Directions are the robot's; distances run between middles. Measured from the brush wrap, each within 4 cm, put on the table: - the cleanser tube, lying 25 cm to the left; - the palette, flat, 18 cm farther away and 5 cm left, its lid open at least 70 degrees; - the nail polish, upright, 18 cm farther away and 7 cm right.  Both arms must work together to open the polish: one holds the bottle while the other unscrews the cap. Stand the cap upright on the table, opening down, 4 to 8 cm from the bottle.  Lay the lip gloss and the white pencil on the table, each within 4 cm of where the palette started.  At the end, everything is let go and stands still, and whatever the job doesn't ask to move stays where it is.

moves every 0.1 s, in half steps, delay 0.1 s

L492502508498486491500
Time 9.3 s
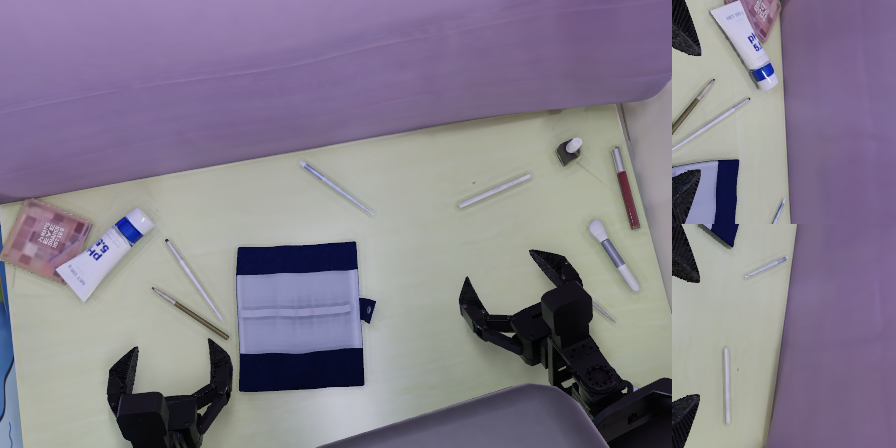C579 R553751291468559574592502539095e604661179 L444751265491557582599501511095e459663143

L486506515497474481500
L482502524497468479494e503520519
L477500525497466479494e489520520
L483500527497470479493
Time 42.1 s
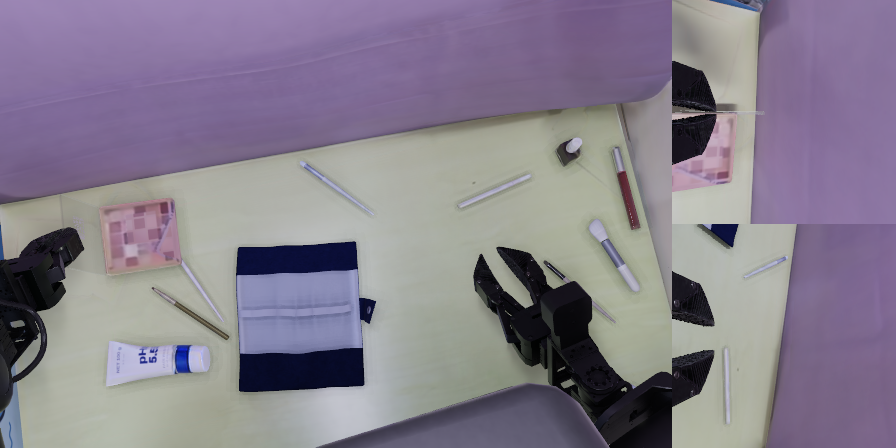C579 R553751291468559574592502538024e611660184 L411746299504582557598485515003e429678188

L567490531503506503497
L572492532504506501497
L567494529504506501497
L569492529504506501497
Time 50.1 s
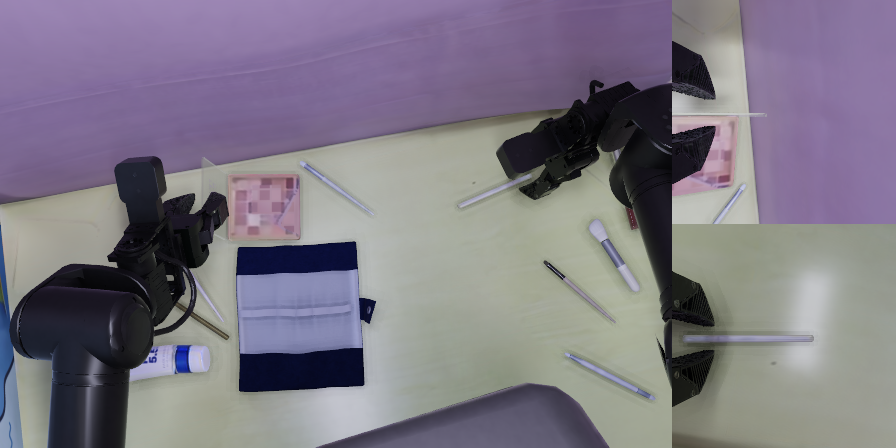C579 R572779324481598491461501592024e593676256 L453754312510581557599485503026e438683198

hold
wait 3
R502500500500500500476
R500500500500500500476
R500500500500500500483
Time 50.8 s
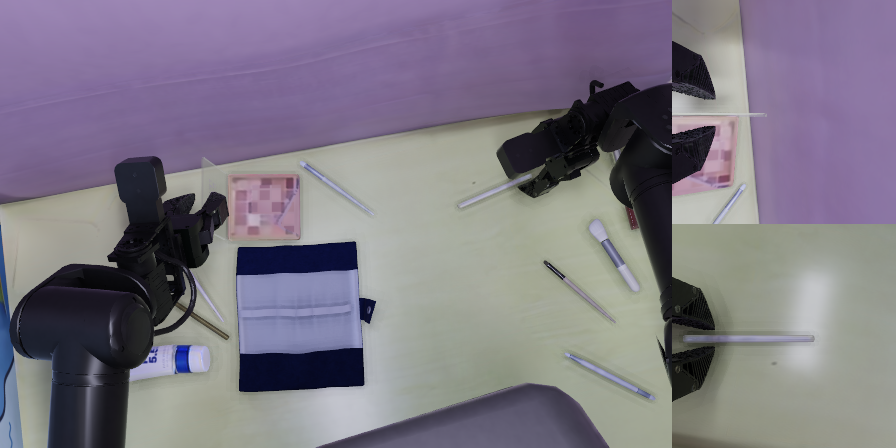C579 R572779324481598491460501592006e593676255 L453754312510581557599485503026e438683198

R500500500500500500494
R500500500500500500494
R500500500500500500494
R489478495 L496466499
R479456493500502500494 L494432499
R464454489501514502494 L515432491509494504500
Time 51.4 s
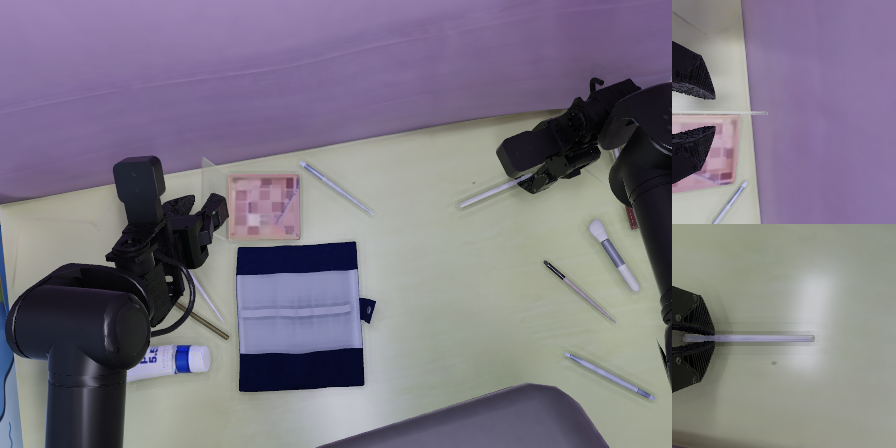C579 R571775324481598491461501592006e592677252 L452748311511582557599485503026e440684196

R459462482501522502494 L539454477517488508500
R452466476500524502494 L564474456517486508500
R467480482500516502494 L547488466509492504500e517498447
R466486481492512508494e505502489 L552490465510492500505e508492444
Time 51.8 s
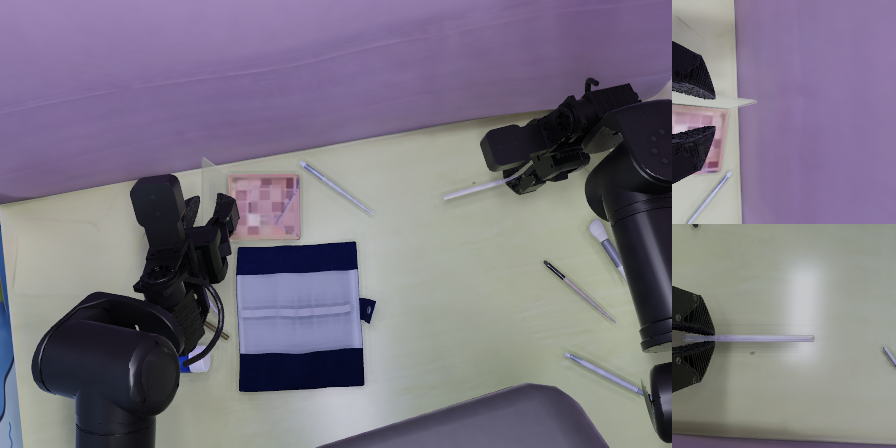C579 R563768321479598494474500597006e590681244 L461740307502575566599489510026e447684185

R466484477485514511494e510496502 L544488463517488506505
R467482482485512509494 L567492455516490504500
R456482479482514516494 L567498455521490497500
R441482471476518521494 L561496460532486494500e515472421
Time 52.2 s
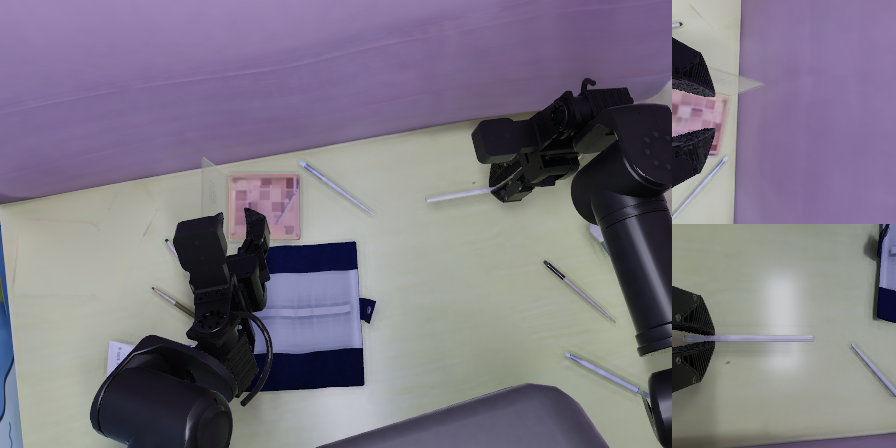C579 R556765316470594485484511598006e590681243 L468735303491563577598490519031e451682173

R438482468474520522494e495498511 L567512446531486491500e517472430
R435480470473520524494e503496513 L567520444529488493500
R450482469472518520494 L566518448531488493500
R446482468472518520494 L568516451531488491500
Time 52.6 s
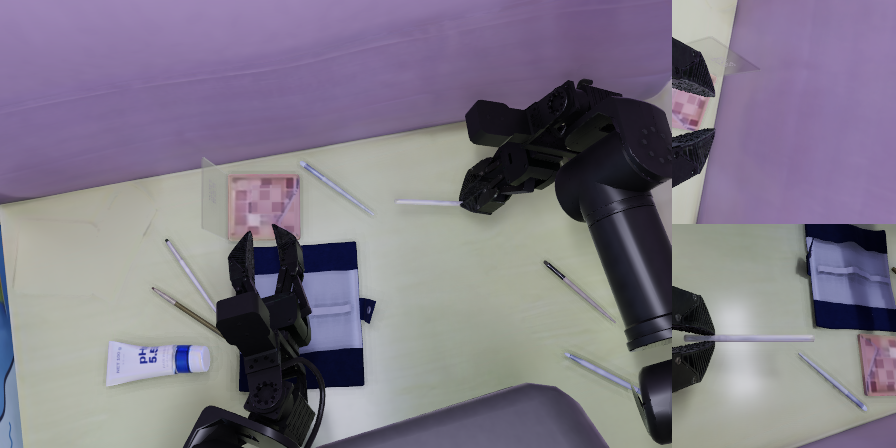C579 R545761309453584473495528596006e587681245 L478734295484541590594480526031e456678163

R436482468474518522494 L545518466516494496500e509504506
R436482468474520522494e498500501 L523516483e473508516
R438482468472520522494e505498503 L503500505
R449484465473516518494 L505498503
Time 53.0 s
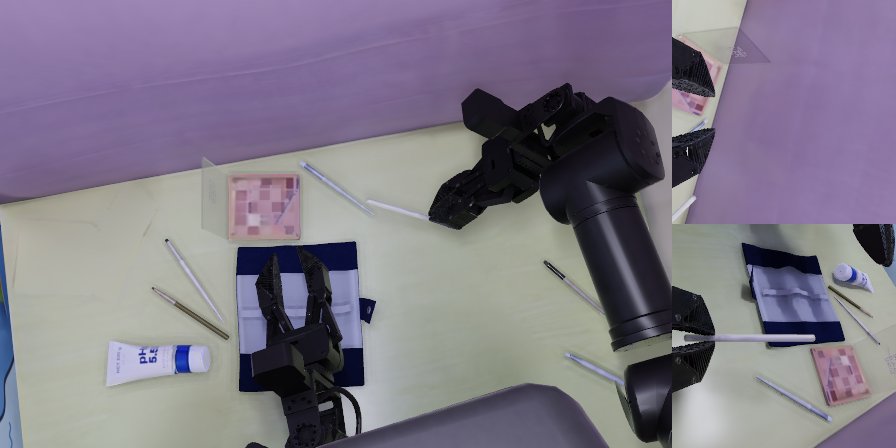C579 R532757302436569466502546589006e584682245 L484736291482535592593476528031e458678162

R444482468474520520494
R434482465474524520494 Le474504514
R435484461474526520494e494508474 Le469506517
R433482461474526520494e499506469 L501500504
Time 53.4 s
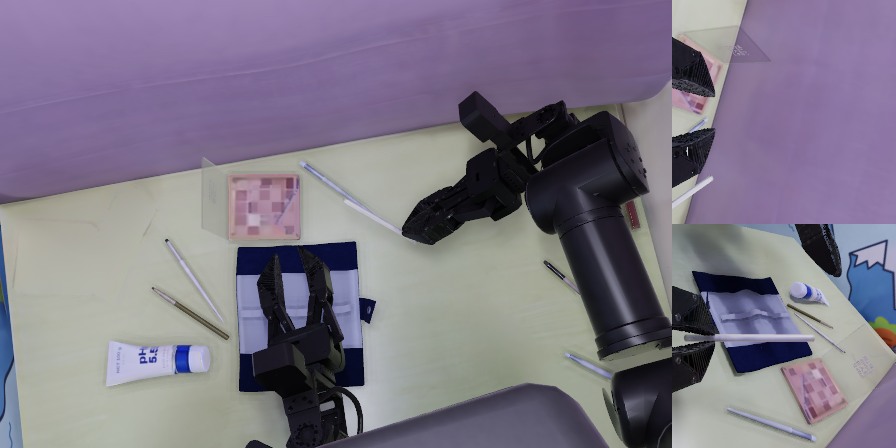C579 R519753296421552467508562578007e581683242 L484736291482535592593476527031e456679164

R444488459476524515494
R437484462475524517494
R431480460474526520494
R433482463474526520494e485506459 Le479502511
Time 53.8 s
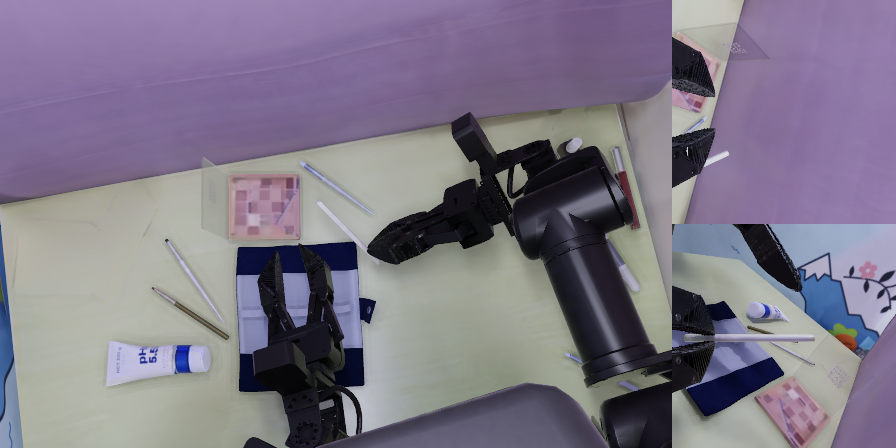C579 R508750289411537473513576564007e579685235 L484736291483535592593476527031e454679165

R459490475485516511494e509502480 Le478502513
R493502486e519498497 Le488502507
R484496488493508504494
R466490481485514511494
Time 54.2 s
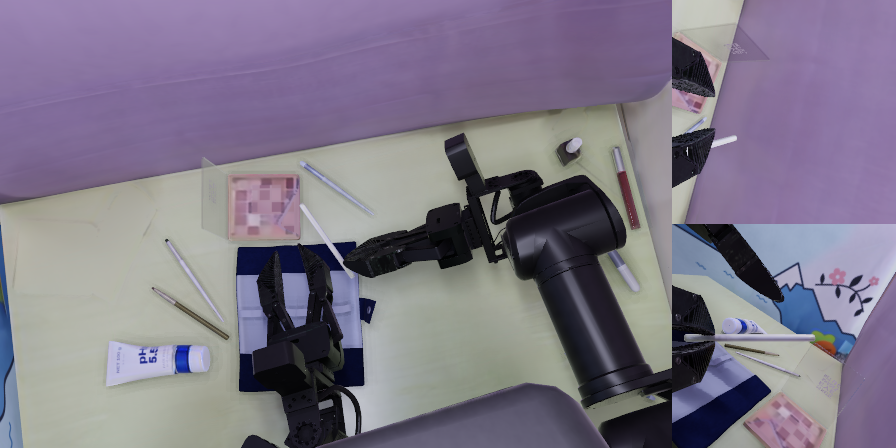C579 R502749286407530479514581556007e578685231 L484736291483535592593476527031e452679166

R469492482487510509494e501500486 Le493500504
R477494486490510508494e513500489
R492500490493506502494
R485498484493506504494
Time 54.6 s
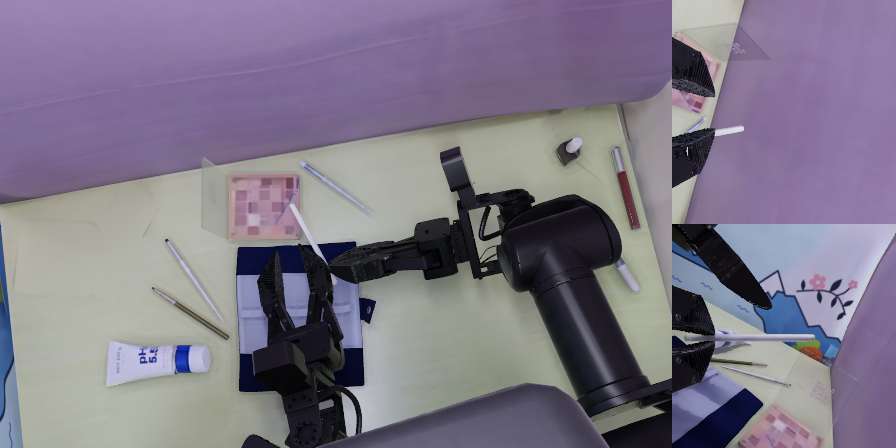C579 R497748283404524484513586549007e578685228 L484736291483535592593476527031e452679166

R478494488492508506494
R478494488492508506494e513500491
R484496490493506504494e523498498
R495502488496504501494
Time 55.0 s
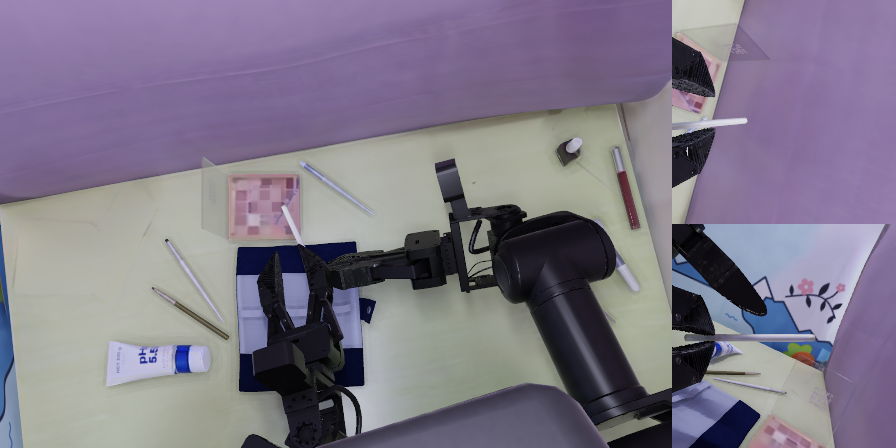C579 R492746281403519488512589544007e578685226 L484737291482535592593476527031e451680167

R490500489495504503494 Le485502509
R486496490495506505494 Le485502509
R485494494495506505494e517498498
R491496496495504503494e528496505
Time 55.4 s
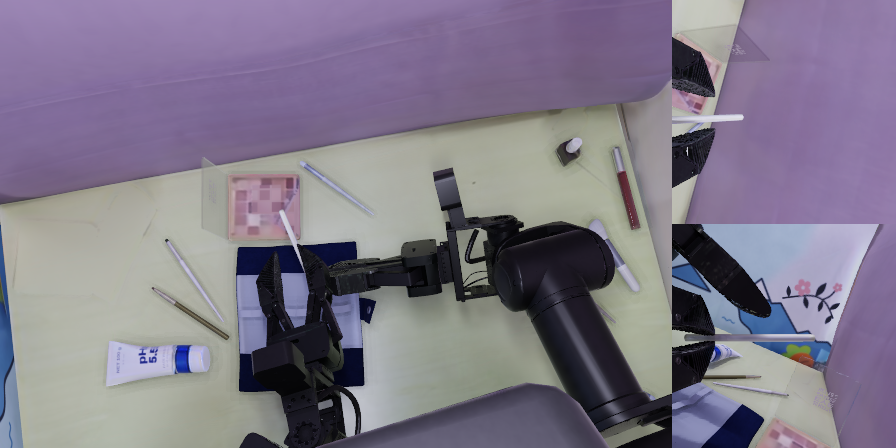C579 R489745280402515491511591540007e579685225 L484737291482535592593476527031e450680168

R504506493
R504504499
hold
hold
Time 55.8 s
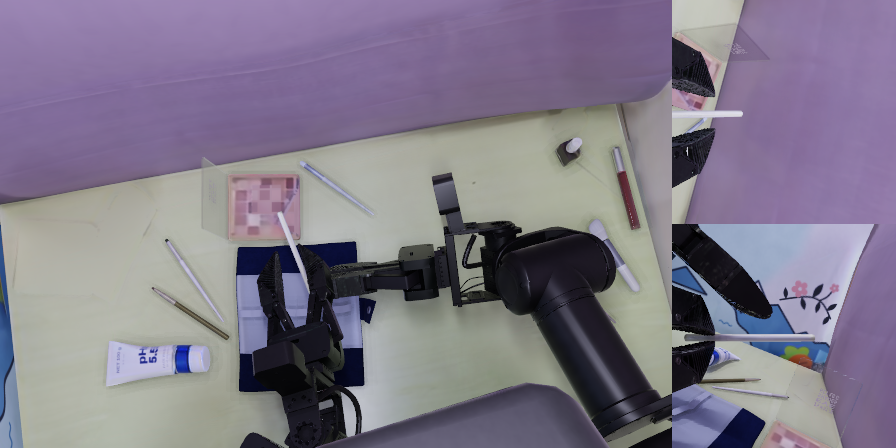C579 R490746279402516491511591540007e582685225 L484737291483535592593476527031e450680168

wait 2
L499504514
L495510530
L494512540
Re524496512 L491512543
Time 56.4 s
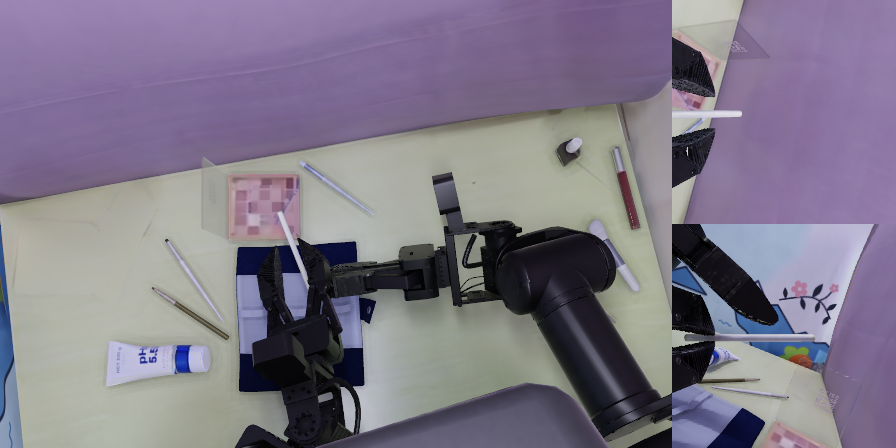C579 R490746279402516491511591540007e583685226 L484738295482536592593476527031e451681170

Re524496512 L495506528500500500469
R505506497 L497502512500500500469
L500500502500500498477
R496496501 L500500500500500500494
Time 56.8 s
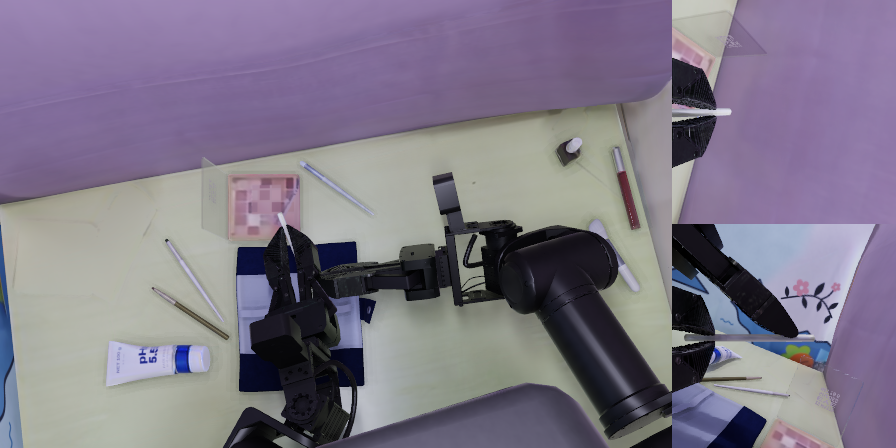C579 R490746279402517490512591540006e585685227 L483739298483536592593476527007e451682173

L500502500500500500494
L502502500500500500494
R500498500500500500516
R500498500500500500516 Le493500504
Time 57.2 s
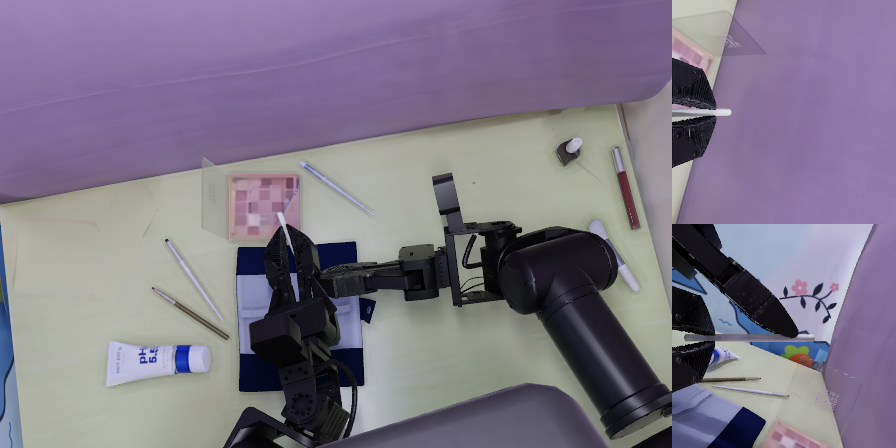C579 R490746279402516491512591539007e585685227 L483739298482535592593475527006e451682173

R500498500500500500514 Le491500504
R502502500500500500506
hold
hold
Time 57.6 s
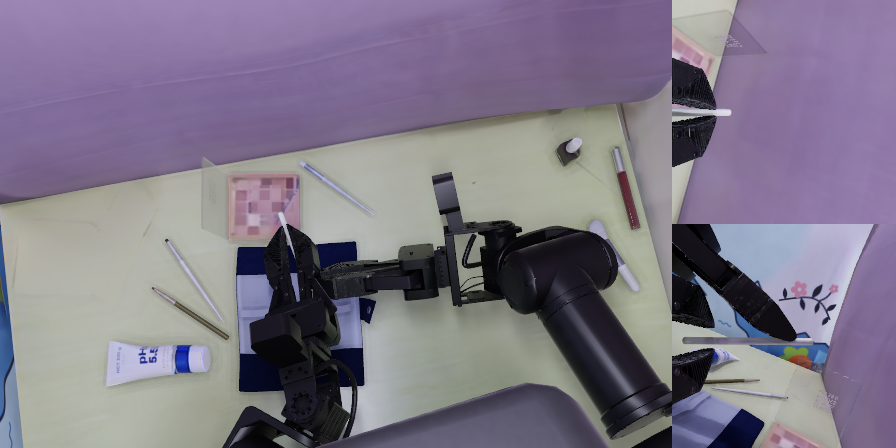C579 R490745279402516491511591540021e586684227 L483739298483536592593476527006e451682174

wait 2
R530496503
R559492504
R550496506
R544504507502504492500e542490496 L468498503496496501494
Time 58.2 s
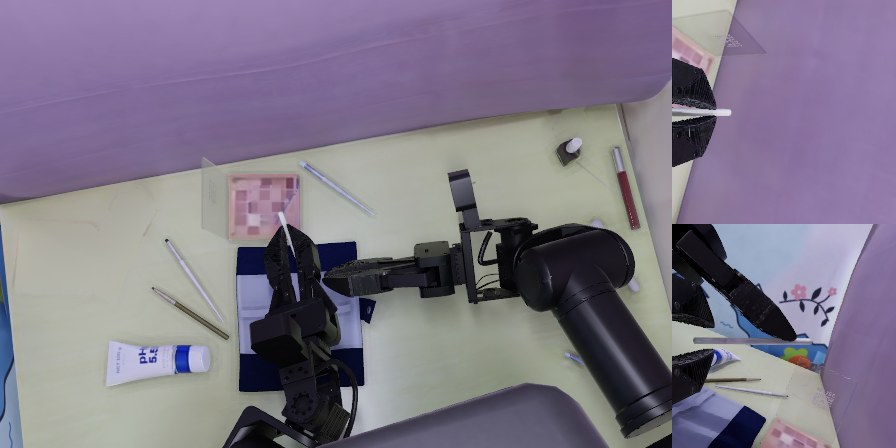C579 R497745280402516491511591540021e590683227 L483739298483535592593475527006e450682174

R545504511501506486500e546488491 L439496506492492500494
R561510511503504480500 L421488509492490500494
R537504507502502490500 L453490507496494501494e469492501
R537506509503506488500 L453490505496496501494
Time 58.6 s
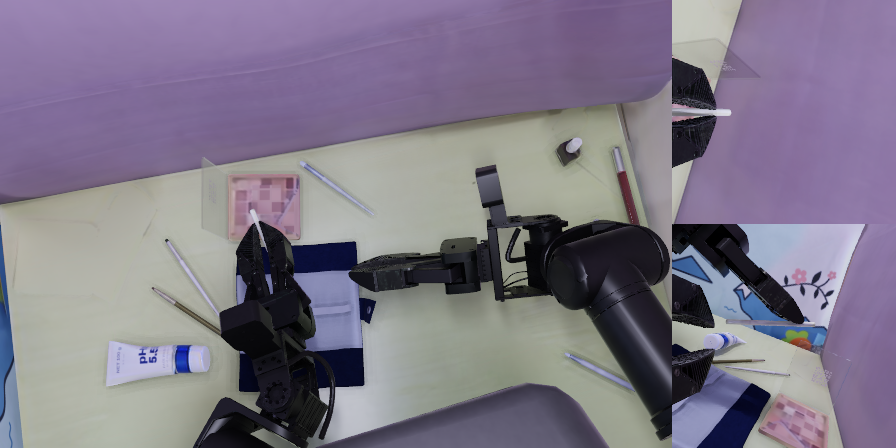C579 R506745283403525494521589541021e597681225 L471739299477541589591478534007e444681174

R548510514503508480500 L442490508494494501494
R562512517504510476500 L421486511493490502494
R538506512503506486500 L452488509496494501494
R537506509501506486500 L452490509496494501494
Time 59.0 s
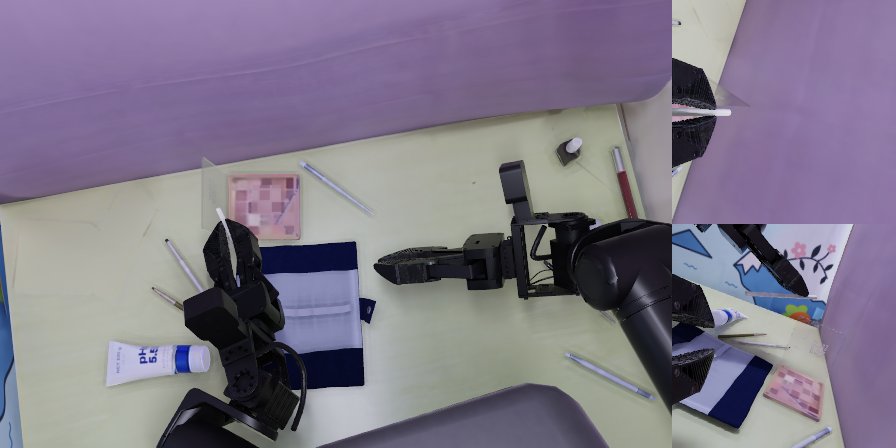C579 R515747285407537500534585541021e601680222 L460738300473545585590480539007e438679174

R546510513503506480500 L440494508494492501494
R559510521504508476500 L419490513493492502494
R536506511501506486500 L450492510496496501494
R536504511503506486500 L450496510496494501494
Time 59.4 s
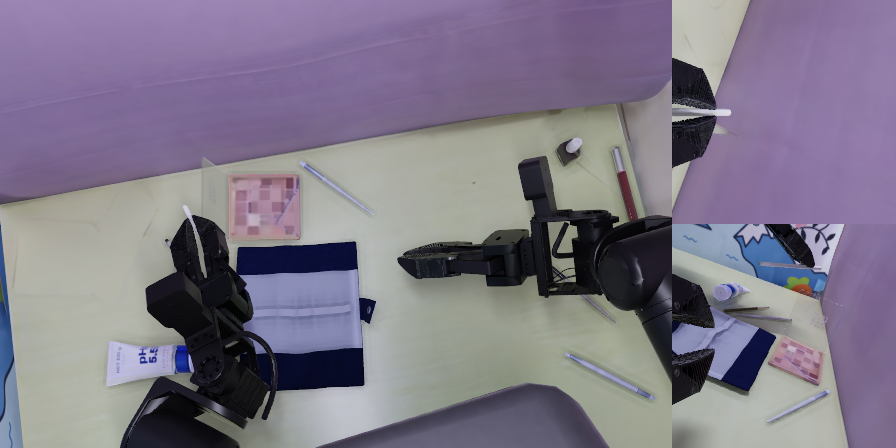C579 R523749288413549505547579540021e604678219 L449737302469549582588482544007e434677175

R548510514503508480500 L443506506494492501494
R559510519504510476500 L421504511493490502494
R536506511503506486500 L449502508495494503494
R538506512503506486500 L449508508495494503494e497500503
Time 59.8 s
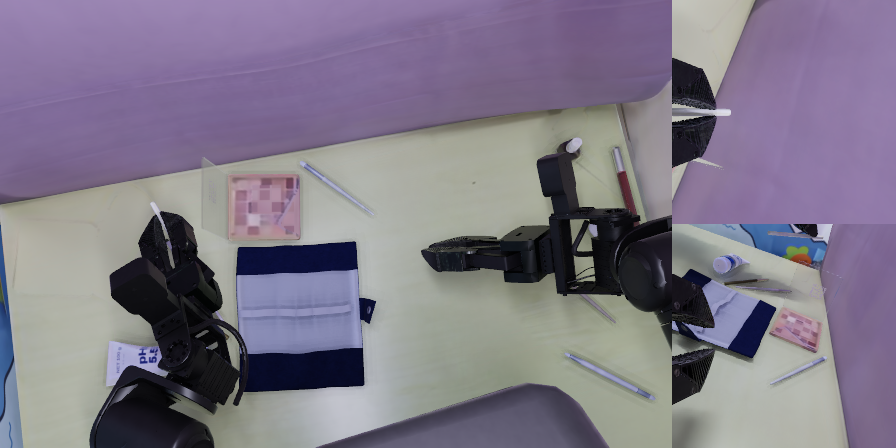C579 R532751291420560510558571539021e606677217 L438739303465553578586484549007e431677176

R554512515503508478500 L441520506494494501494e498502508
R559510521504508476500 L432520508494492501494
R559510521504508476500 L434522508491492502494
R563512522504510474500 L432526510491492502494
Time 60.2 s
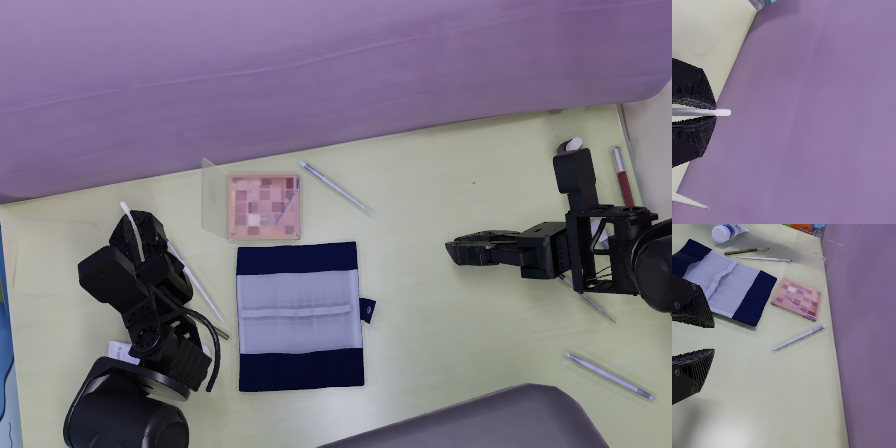C579 R543754294432571516571560537021e607677215 L427744304462557573583487554007e429677178

R557510518504510476500 L434526510493492502494
R551508517503510478500 L438530509494492501494
R553508519503510478500 L440536508494492501494
R555508520505510479500 L438538509494492501494
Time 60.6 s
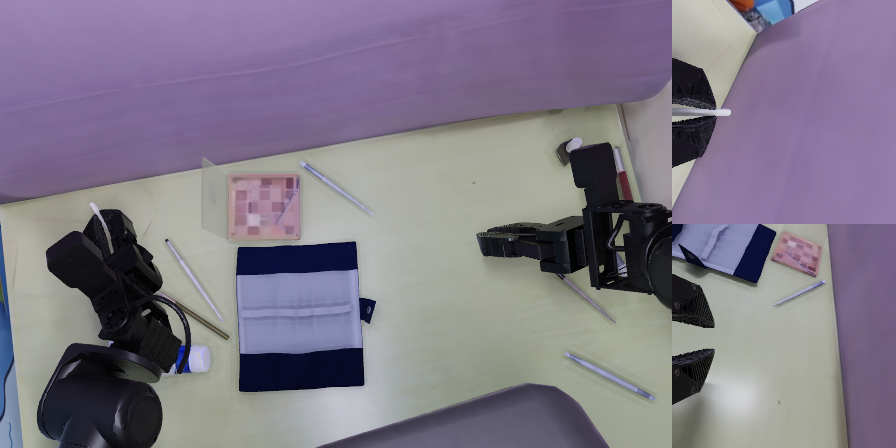C579 R555756298446582522583546533021e606677214 L414750305457560567580491559007e428677183

R555510520503510478500 L440540508494494501494
R553512517503510478500e502500500 L438540509494494501494
R551508521503510478500e501500502 L438542507492492500494
R532502512503506486500 L461524507496494501494
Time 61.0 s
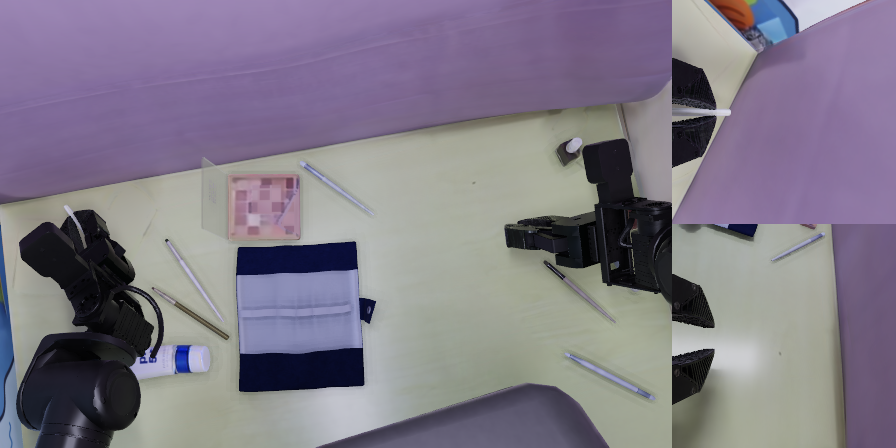C579 R566759301462589527591531527021e606677214 L402759306454564562577495563007e428678189

R534504514503506486500 L463524509496494501494
R545508517503510480500 L454536509494494499494
R553510517503512478500 L440542508494494501494
R527502515503506488500e505498505 L461524507
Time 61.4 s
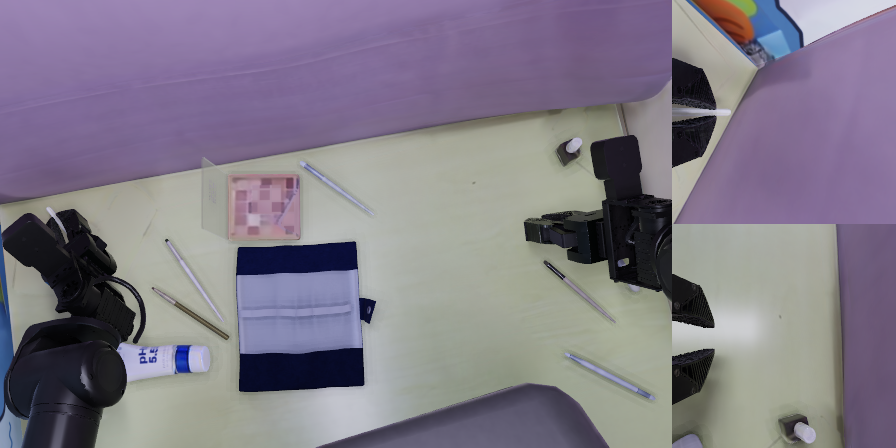C579 R575760304476592530596518523021e605677214 L393766307451566557575498566007e428679195

R537506515502508484500e506498510 L468526506496496501494
R563512522502510474500 L462538511496494499494
R549510518503508480500 L463534507496494499494
R545510517503510480500 L482526508
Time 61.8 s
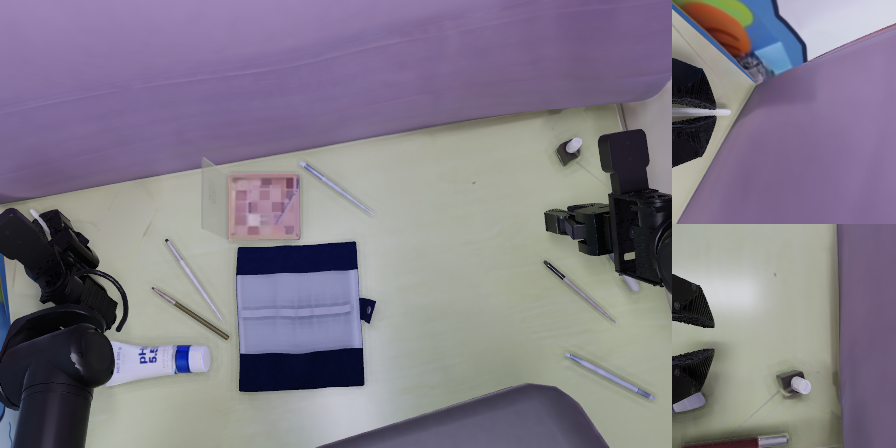C579 R584762308490594533598505517021e604678216 L385772308449567553572500569007e429679202

R561512521504512474500 L494524509
R545510517503510480500 L499520506
R545510517503510480500 L499520506
R557512520502512474500e495504519 L498522508
